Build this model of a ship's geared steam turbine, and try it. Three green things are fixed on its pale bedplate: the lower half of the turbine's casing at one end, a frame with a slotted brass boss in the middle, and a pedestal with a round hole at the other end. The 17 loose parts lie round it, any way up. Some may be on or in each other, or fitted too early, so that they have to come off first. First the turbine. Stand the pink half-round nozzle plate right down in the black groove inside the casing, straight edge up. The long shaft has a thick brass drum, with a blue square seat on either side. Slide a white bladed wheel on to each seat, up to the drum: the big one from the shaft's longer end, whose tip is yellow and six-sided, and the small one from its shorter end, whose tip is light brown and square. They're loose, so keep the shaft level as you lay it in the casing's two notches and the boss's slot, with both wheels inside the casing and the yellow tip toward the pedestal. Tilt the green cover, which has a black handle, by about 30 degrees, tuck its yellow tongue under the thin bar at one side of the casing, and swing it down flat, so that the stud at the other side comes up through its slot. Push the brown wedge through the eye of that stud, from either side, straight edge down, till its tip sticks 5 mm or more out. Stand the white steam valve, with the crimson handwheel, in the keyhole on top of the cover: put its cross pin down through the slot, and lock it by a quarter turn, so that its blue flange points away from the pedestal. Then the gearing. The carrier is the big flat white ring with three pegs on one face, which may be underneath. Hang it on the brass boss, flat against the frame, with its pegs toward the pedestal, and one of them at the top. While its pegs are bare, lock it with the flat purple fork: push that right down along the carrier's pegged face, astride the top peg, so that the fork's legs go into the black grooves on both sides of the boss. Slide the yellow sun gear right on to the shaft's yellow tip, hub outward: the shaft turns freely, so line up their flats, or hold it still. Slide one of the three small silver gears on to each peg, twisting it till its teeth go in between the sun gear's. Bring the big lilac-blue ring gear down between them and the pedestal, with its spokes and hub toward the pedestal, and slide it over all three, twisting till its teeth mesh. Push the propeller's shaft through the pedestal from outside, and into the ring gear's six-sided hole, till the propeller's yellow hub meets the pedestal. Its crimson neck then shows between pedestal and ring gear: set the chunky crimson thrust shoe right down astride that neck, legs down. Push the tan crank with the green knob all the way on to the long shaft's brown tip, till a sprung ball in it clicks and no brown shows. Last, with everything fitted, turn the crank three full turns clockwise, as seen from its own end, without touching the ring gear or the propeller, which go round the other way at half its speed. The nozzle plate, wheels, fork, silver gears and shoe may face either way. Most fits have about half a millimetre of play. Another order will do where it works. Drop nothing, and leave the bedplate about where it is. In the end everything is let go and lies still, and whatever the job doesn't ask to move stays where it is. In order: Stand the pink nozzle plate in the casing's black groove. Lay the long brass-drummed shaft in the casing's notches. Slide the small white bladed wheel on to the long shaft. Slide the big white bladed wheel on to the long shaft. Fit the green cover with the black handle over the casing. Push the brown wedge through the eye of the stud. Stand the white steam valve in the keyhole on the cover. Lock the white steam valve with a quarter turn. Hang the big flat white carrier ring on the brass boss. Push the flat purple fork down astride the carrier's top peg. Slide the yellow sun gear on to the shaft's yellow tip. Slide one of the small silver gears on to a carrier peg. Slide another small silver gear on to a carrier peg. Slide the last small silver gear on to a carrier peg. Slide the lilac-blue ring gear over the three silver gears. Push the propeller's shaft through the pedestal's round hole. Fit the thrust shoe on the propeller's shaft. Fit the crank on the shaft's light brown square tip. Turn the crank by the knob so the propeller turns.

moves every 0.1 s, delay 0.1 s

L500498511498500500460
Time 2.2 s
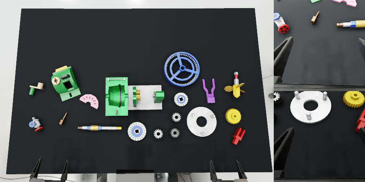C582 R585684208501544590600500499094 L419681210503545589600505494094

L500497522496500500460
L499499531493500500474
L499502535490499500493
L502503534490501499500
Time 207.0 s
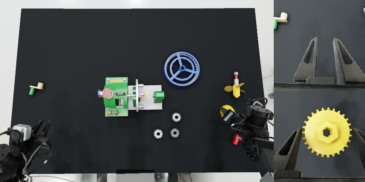C582 R596692255507591542583518447071 L416667247513561578599500484021

R474484510496504509490
R473485511496504509490
R469485509494507510490
R472487509495504508490
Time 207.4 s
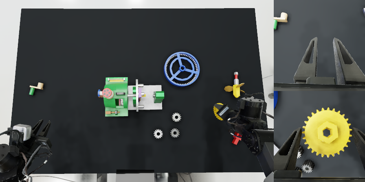C582 R585687257498594533574523437071 L416667247513561578599500484021

R471487509495504509490
R468487509494506511490
R470488509495504510490
R469489509495504510490
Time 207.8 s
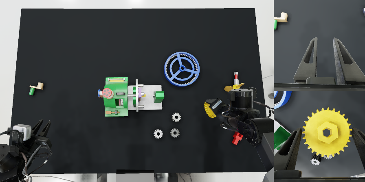C582 R574682260489596525565526429071 L416667247513561578599500484021

R466489509493507511490
R471490509495505509490
R470491509495504509490
R467490508493506511490
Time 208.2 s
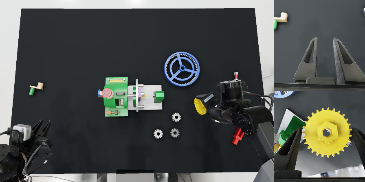C582 R562679262478596518555527421071 L416667247513561578599500484021

R471491508495505510490
R471493508495505509490
R467491508493507511490
R471491508495505510490
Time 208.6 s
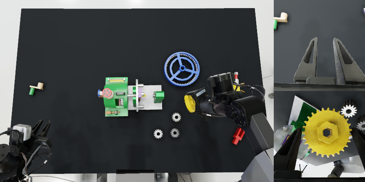C582 R551676265466593511543526414071 L416667247513561578599500484021

R471494509495505509490
R467494509493507511490
R472494508495505510490
R472497507495505510490
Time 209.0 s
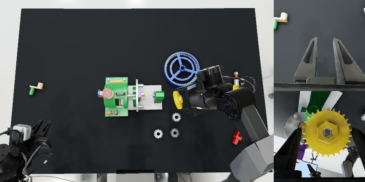C582 R539674268454589507532523408071 L416667247513561578599500484021

R468496508493508512490
R475496506496505509490
R475498507496505509490
R469498509493508513490
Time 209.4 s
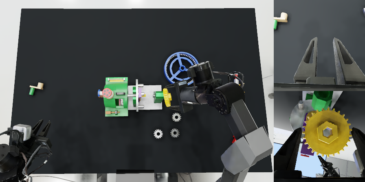C582 R528673270443582503520518404072 L416667247513561578599500484021

R466501510492509515490
R470507508491509514490
R482518505492508512490
R491524504495506509490
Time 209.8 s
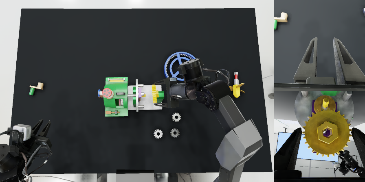C582 R516675273429570502505508400072 L416667247513561578599500484021

R499519501497504505490
R503513502
R504510502
R504511502
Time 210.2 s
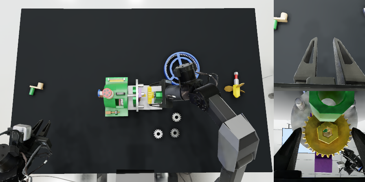C582 R513684273425566501501503400072 L416667247513561578599500484021

R503508502
R502506503
R502505502
R503506502
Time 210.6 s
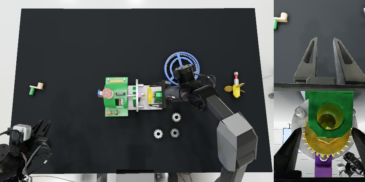C582 R513688273424565502501503400072 L416667247513561578599500484021

R503504502
R500501502501500500490
R497500501
R496499501
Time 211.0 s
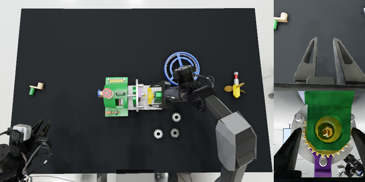C582 R513690273425566502501503400072 L416667247513561578599500484021

R498498502
R499497502
R500496502
R500496502
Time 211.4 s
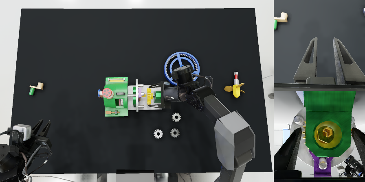C582 R513691273425566501501503400072 L416667247513561578599500484021

R500496503
R500496502
R500497501
R500498501
hold
R500497501
R499496502502500501490
R498497502
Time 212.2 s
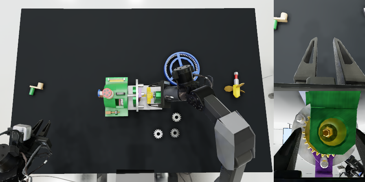C582 R512691273424566502501504400072 L416667247513561578599500484021

R497499500
R496500499
R496500499
R497500500
